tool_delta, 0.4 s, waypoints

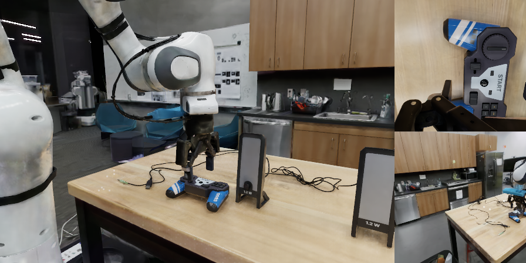R 0 246 642, -1 100 -1, 60 1 80, 84. Camera 305, -1 20 98, 100 3 0

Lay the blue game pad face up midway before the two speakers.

R497503537499500500500
